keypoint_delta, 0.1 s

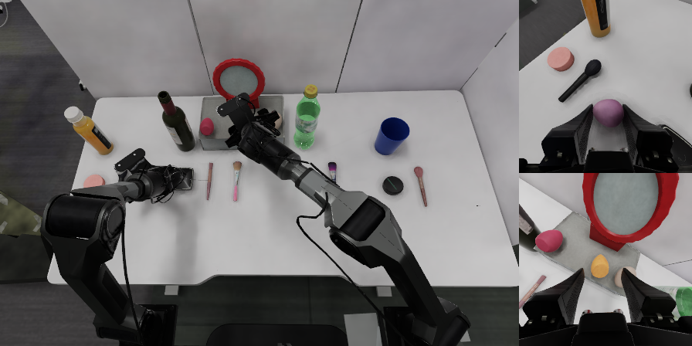R -59 716 489, -13 71 69, 88 -24 41, 62. L -362 834 373, -46 82 34, 71 11 69, 47. Camera 854, -4 90 43, 100 5 0

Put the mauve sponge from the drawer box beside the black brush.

R504509503488501492491498505 L501492499508501508492498492
